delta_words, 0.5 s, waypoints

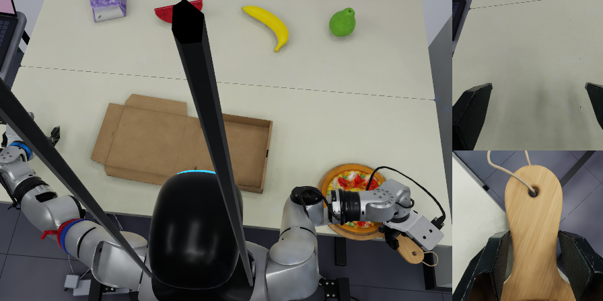R 398 915 181, 35 86 -38, -76 1 -65, 41. L -457 872 450, 0 54 84, 99 12 -9, 82. Camera 927, 0 91 40, 100 0 0

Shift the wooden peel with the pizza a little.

R left 20 near 15 tipnear 1 cw 10 close 41 L right 0
